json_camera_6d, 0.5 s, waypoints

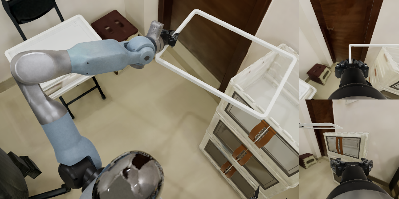R 466 350 1071, 42 -62 66, 90 39 -20, 104. L 112 -281 1189, 48 -39 78, 83 50 -26, 19. Camera 1831, 0 -48 -88
{"right": {"position": [0.466, 0.350, 1.071], "rotation": [0.130, -0.679, -0.722, 0.900, 0.387, -0.202], "gripper": 0.104}, "left": {"position": [0.112, -0.281, 1.189], "rotation": [0.289, -0.775, -0.563, 0.827, 0.498, -0.262], "gripper": 0.019}}

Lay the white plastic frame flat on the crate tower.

{"right": {"position": [0.466, 0.350, 1.071], "rotation": [0.130, -0.679, -0.722, 0.900, 0.387, -0.202], "gripper": 0.104}, "left": {"position": [0.290, -0.240, 1.170], "rotation": [0.369, -0.716, -0.592, 0.690, 0.638, -0.341], "gripper": 0.000}}
